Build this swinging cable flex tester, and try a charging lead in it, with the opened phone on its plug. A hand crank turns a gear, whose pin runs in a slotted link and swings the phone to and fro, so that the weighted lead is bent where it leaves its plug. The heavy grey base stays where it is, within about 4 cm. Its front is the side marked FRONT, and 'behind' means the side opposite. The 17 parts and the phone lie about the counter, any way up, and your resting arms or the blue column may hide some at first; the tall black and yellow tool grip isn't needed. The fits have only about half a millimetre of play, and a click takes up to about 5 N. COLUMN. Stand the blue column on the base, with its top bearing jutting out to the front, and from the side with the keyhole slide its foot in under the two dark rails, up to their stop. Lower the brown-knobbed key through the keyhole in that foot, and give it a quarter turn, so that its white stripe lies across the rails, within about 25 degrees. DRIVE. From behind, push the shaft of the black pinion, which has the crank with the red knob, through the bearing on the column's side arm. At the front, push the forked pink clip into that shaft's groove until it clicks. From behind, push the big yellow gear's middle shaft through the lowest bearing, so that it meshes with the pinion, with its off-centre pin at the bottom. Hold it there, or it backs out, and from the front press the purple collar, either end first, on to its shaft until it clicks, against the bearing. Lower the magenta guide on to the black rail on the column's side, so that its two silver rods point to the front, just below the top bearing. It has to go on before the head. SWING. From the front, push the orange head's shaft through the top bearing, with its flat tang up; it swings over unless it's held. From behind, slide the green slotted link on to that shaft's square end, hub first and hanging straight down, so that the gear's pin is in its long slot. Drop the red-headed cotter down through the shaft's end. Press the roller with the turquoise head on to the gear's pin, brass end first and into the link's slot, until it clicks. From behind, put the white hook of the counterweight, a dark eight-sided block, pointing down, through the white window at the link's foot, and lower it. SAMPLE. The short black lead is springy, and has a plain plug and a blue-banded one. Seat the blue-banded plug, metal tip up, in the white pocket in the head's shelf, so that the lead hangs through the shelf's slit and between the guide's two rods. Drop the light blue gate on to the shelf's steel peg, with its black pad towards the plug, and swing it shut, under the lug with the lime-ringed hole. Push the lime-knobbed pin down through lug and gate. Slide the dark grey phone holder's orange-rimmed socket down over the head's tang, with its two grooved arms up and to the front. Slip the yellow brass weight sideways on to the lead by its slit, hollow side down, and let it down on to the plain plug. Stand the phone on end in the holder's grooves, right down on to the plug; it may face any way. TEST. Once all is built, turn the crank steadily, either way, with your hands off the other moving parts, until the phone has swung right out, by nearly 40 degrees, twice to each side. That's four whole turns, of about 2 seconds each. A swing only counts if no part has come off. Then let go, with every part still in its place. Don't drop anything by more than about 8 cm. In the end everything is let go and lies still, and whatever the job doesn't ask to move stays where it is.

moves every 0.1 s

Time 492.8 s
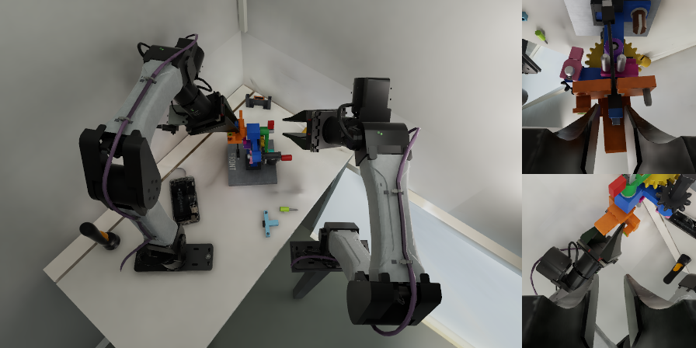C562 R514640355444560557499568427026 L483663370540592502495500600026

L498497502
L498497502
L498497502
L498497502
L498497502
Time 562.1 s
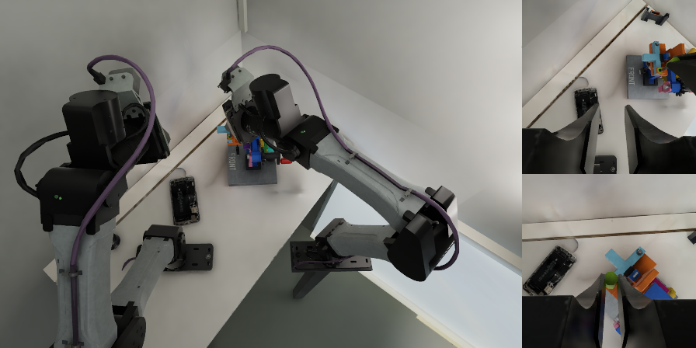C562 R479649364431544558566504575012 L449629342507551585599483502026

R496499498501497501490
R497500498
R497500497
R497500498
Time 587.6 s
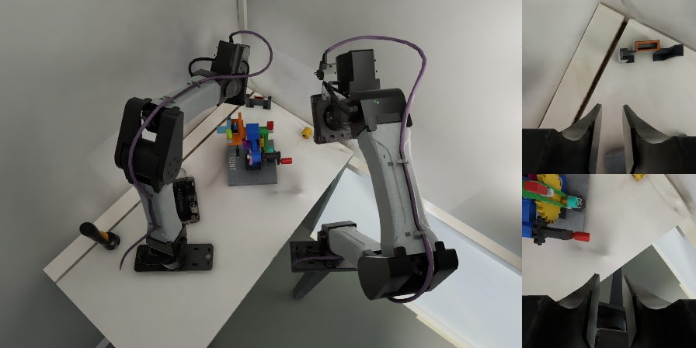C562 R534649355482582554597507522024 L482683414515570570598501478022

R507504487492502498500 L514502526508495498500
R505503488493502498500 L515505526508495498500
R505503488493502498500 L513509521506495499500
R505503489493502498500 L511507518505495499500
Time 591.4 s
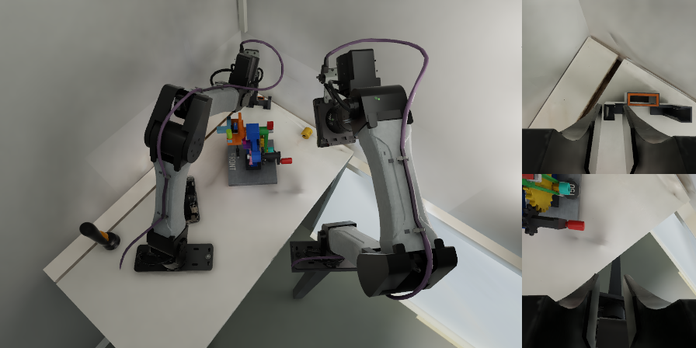C562 R536650352485586549598506519025 L490697429510562578599500487022

L496503502
L497503501
L496503501
L496502501
L497502501
L497502501
L497502501
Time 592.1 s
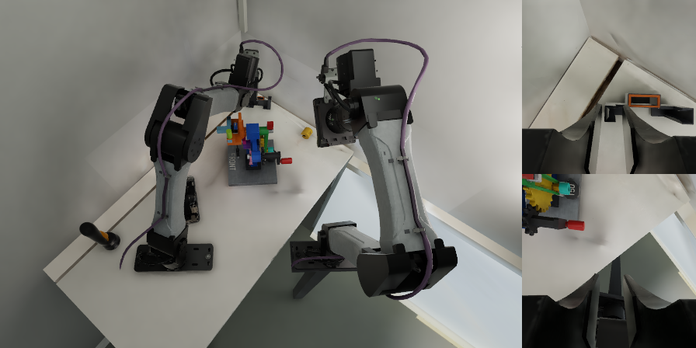C562 R536650352485586549598506519025 L489698430510562578599500487022

L498501500
hold
hold
hold
hold
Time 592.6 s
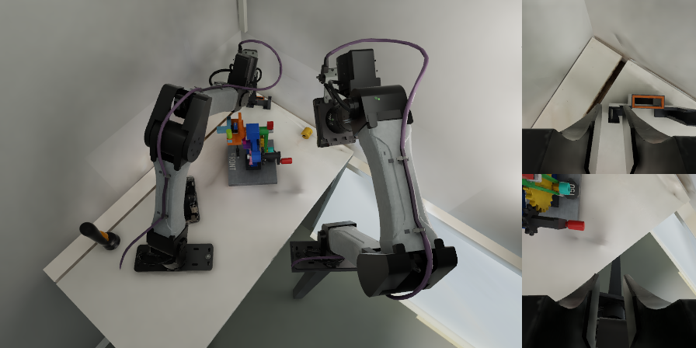C562 R536650352485586549598506519025 L488698430509562578599500488022

L501500499500501500478
L501500499500501500478
L501500499500501500491
L500500499500501500491
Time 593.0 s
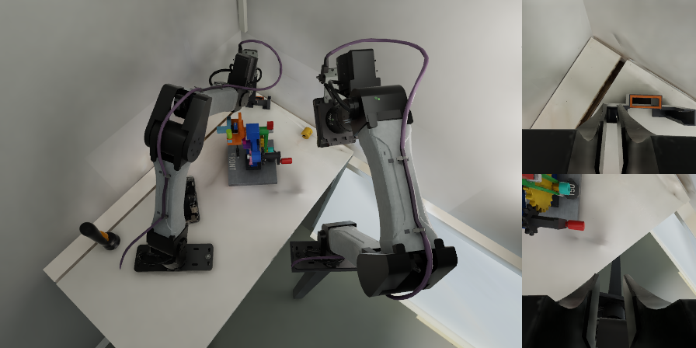C562 R536650352485586549598506519025 L489698430510562578599500488011

L500500499500500500490
L500493499
L499486499
L499474499
L499463499
L499464499
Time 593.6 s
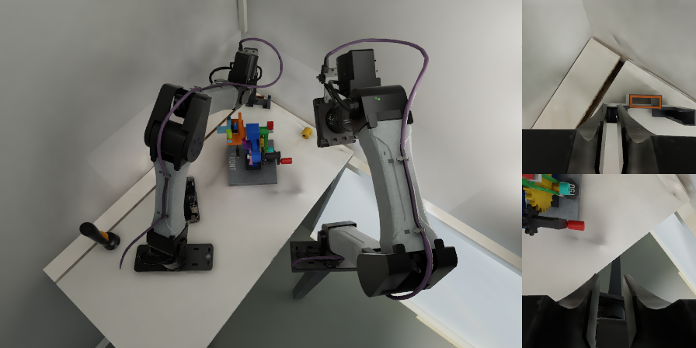C562 R536650352485586550598506519025 L489696430510563577599500487011

L499468498
L498474497
L499477497
L499479499
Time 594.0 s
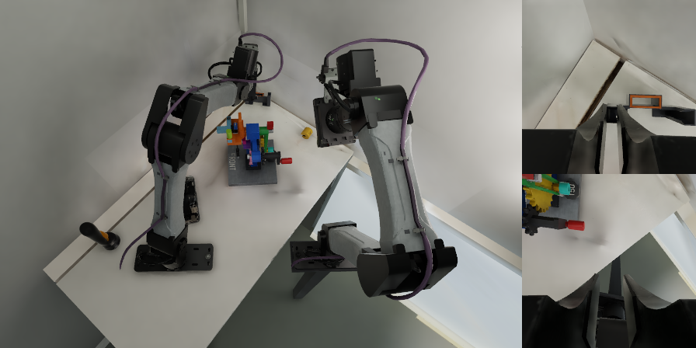C562 R536650352485586550598506519025 L489692429510563577599500487011

L500484501
L500493500
hold
L500505499
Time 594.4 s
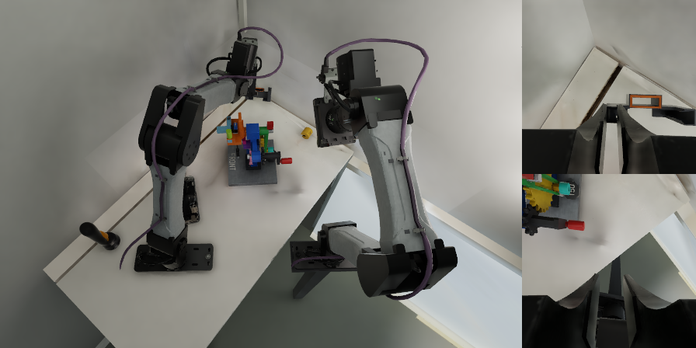C562 R536650352485586550598506519025 L489688430510562578599500487011

L500504499
L500504500
L501503500
L500503500
L500503500
L500503500
L500503500
L500503500
L500497498500503501490
L500491496500506501490
L499475490500513501490
L498459484500519501490
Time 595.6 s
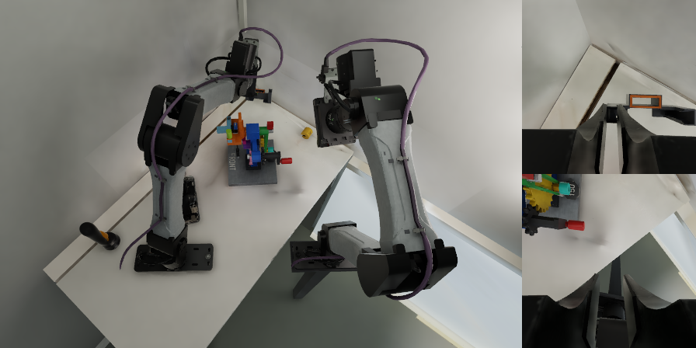C562 R536650352485586550598506519025 L489687428515563576598500481011

L495442477501524501490
L495434472502527501490
L496434466502529502490
L497438462501530502490
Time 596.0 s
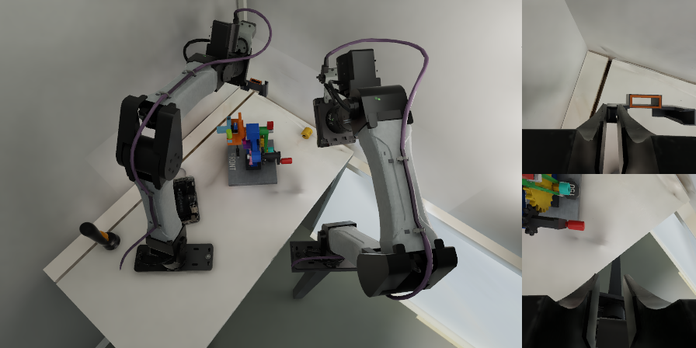C562 R536650352485586550598506519025 L487667422532560573592501460011

L497443456500531502490
L496447453499531503490
L496451450498531503490
L496454448498532503490
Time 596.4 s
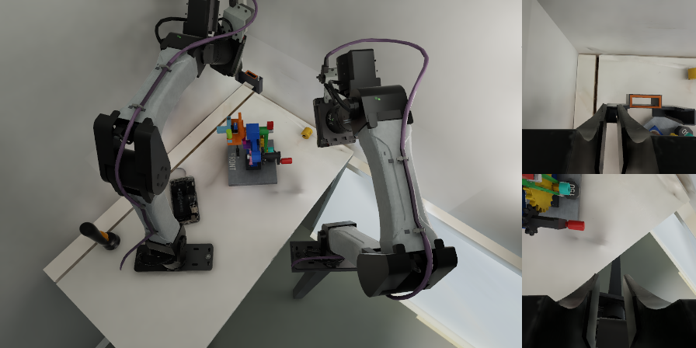C562 R536650352485586550598506519025 L485648411549559564578503437011

L496460446497532502490
L495465443497532502490
L497472443497532502490
L498476443497532502490
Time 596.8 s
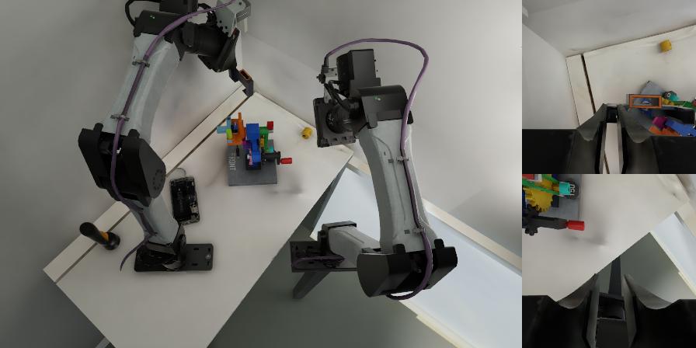C562 R536650352485586550598506519025 L484636399563560549558506418011

L500484446497532501490
L501490449496532501490
L502500461495524500490
L504510466494524500490
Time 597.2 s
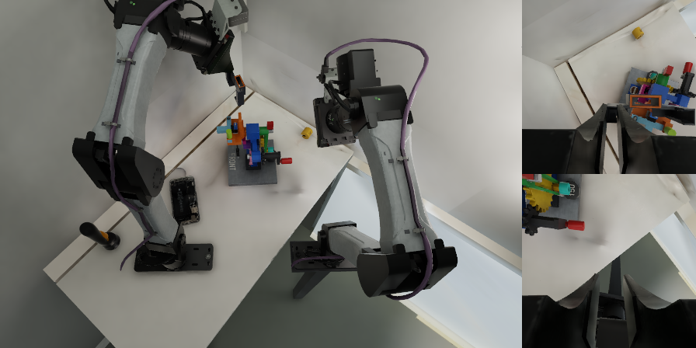C562 R536650352485586550598506519025 L484629388572561533535509407011

L505519472493523500490
L505518477493520500490
L505517482493517500490
L505515485493514499490
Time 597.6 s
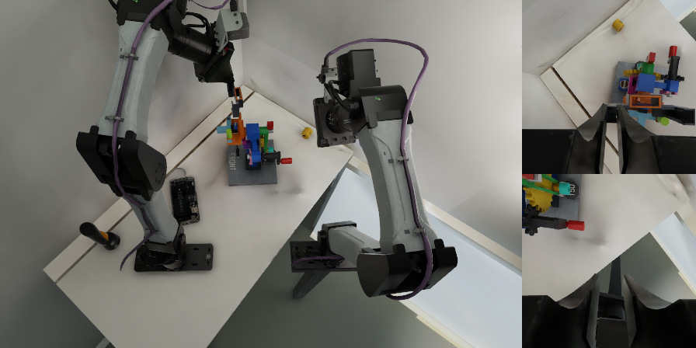C562 R536650352485586550598506519025 L484632383575563520519508402011

L506515486493512499490
L506516487492510499490
L506514488493509498490
L506515490491507499490
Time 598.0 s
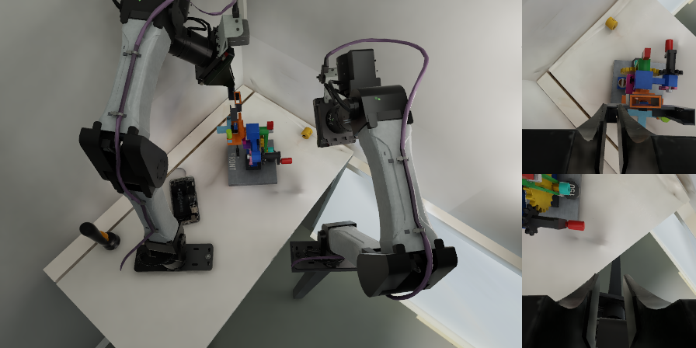C562 R536650352485586550598506519025 L485634382576564515512509401011

L506516491490506499490
L505515492489504499490
L505511492491503498490
L505507491492503498490
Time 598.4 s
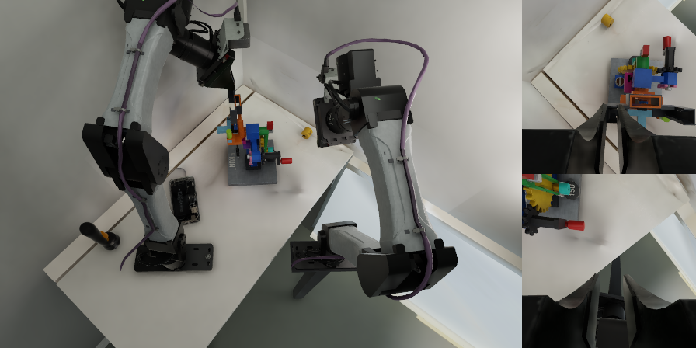C562 R536650352485586550598506519025 L485637382575565512510507401011

L505506491493503498490
L504506491493503498490
L505506491493503498490
L504506493493502498490
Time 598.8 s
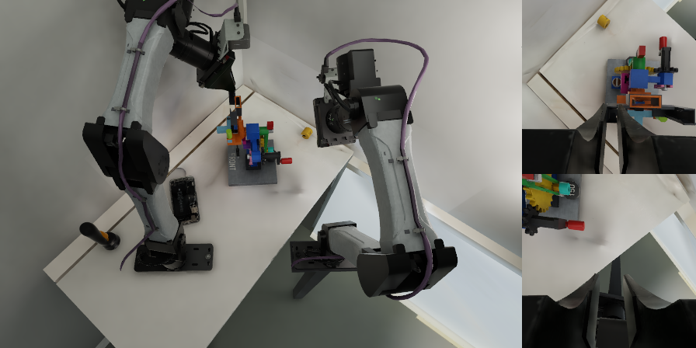C562 R536650352485586550598506519025 L485637381576564509509504400011

L503505495495502499490
L502502497497501499490
L502500498
L501499499
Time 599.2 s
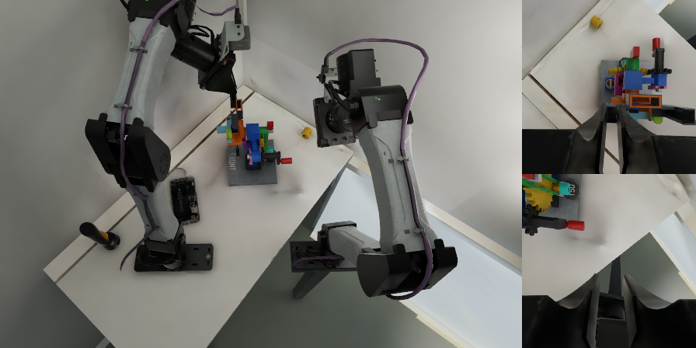C562 R536650352485586550598506519025 L486638380577564506508500400011

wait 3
L499501500
L498503501
L498505500
L498507500501500499490
L498507500
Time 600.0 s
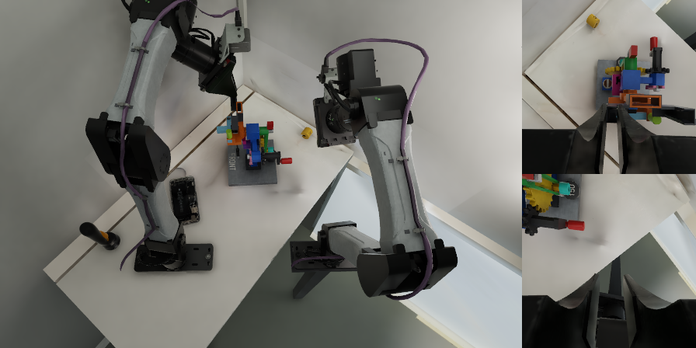C562 R536650352485586550598506519025 L486640380577564504507497400011

L498502501
L497498502504499500490
L497498501504499500490
L496498501504499500490
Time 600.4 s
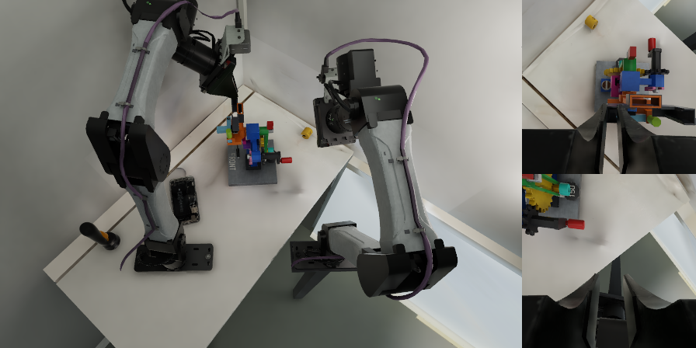C562 R536650352485586550598506519025 L486641380578563503507497400011

L496498501504499500490
L497498501
L498498502
L499498502
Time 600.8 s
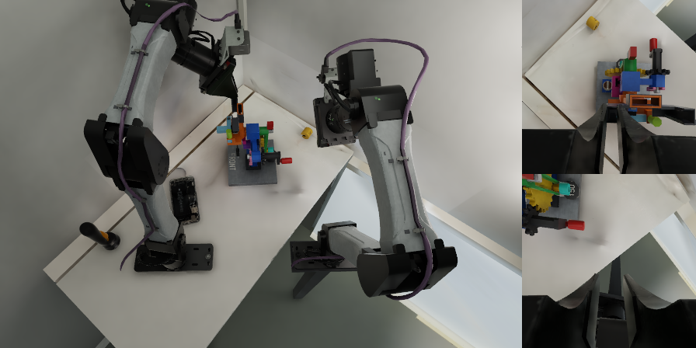C562 R536650352485586550598506519025 L486641379578562505507499400011

L498499501
L498499501
hold
hold
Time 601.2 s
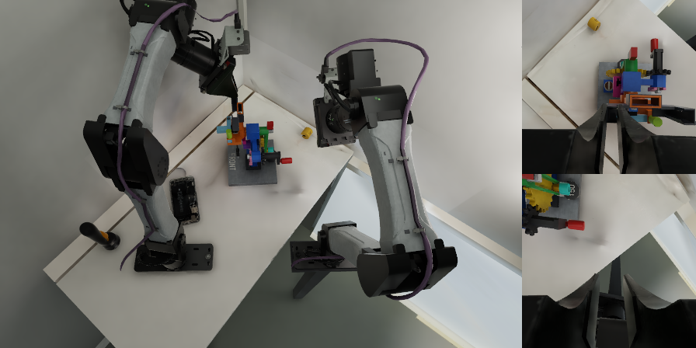C562 R536650352485586550598506519025 L486640379578562505507500400011

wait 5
L499500501
hold
hold
hold
hold
L500502501
L500503501
L500505501
L500506501
L500508501
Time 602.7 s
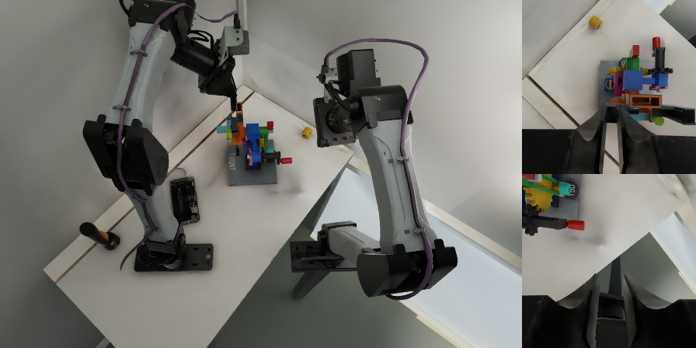C562 R536650352485586550598506519025 L486641380578563506507500400011

L499509501
L499508500
L499505500
L500503500
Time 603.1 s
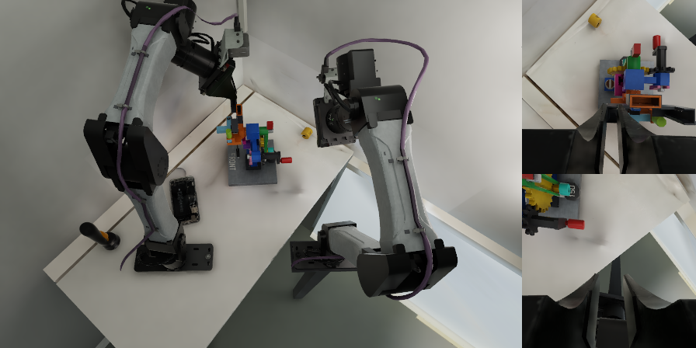C562 R536650352485586550598506519025 L485643380578563505507500400011

L500502499
L500502499
L500502499
hold
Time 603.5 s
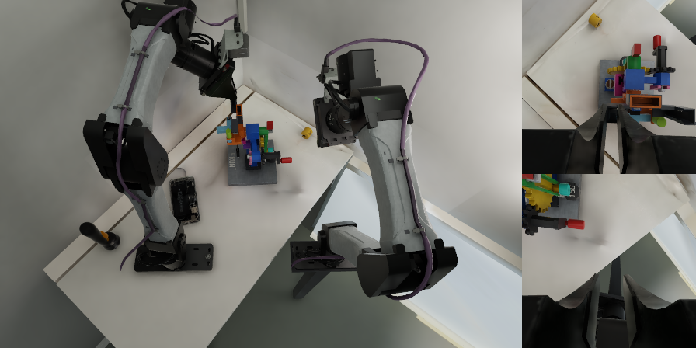C562 R536650352485586550598506519025 L485643380578563506507500400011

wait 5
L500501500
L500502500499500501490
L500505500
L499508500
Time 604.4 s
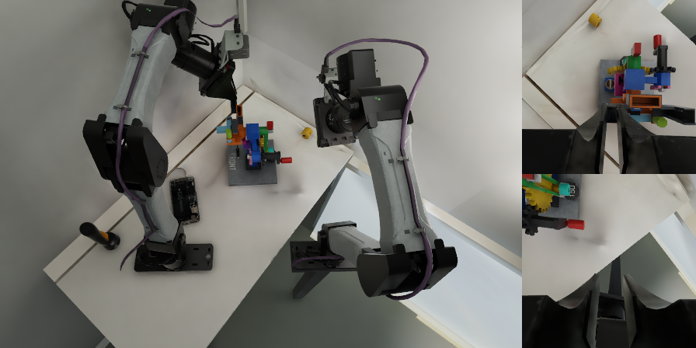C562 R536650352485586550598506519025 L485644380578563505507500400011

L499512500
L500512501
L500508501
L500507501
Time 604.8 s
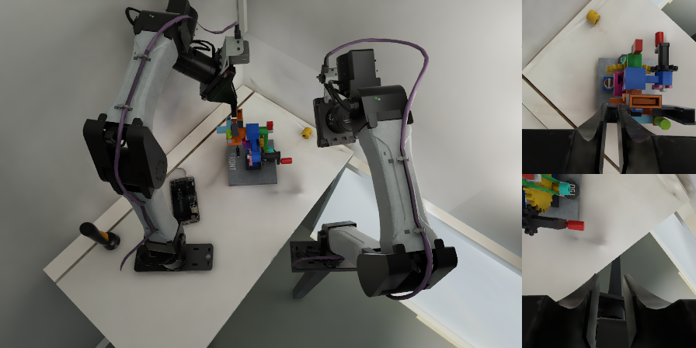C562 R536650352485586550598506519025 L485647380577563505507499400011

L499508501
L499507501
L499507501
L499508501
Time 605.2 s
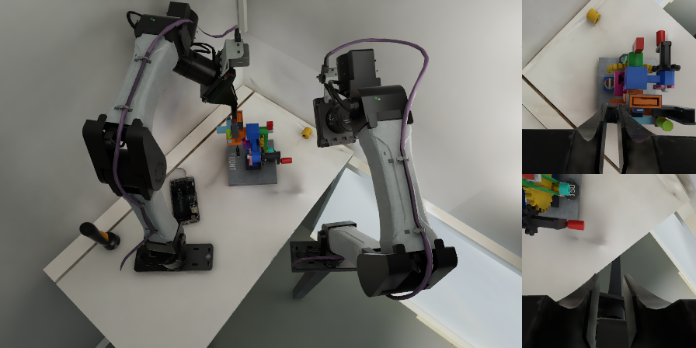C562 R536650352485586550598506519025 L485649380578563505507500400011

L499508501
L499507501
L499505501
L499504501
